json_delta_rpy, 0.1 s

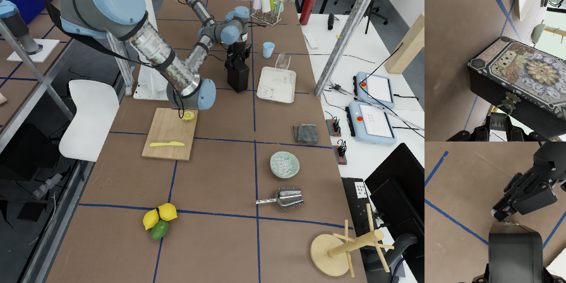R 489 29 153, 4 3 -100, 83 56 5, 70. L 428 92 86, -23 -93 -29, 34 -36 87, 26. Camera 423 -1113 1013, -4 57 -82, 100 7 0

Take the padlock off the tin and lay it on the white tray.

{"right": {"grip": 0.65}, "left": {"rotation": {"roll": 0.3, "pitch": 1.8, "yaw": 0.5}, "grip": 0.15}}
